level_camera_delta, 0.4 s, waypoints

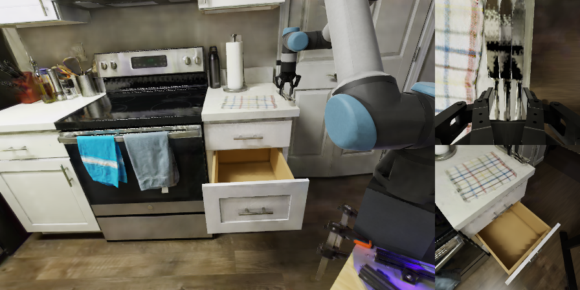R 348 301 1148, 0 100 0, 100 0 -1, 39. Camera 355, -3 46 89, 100 6 0

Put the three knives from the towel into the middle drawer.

R408493424498470501461
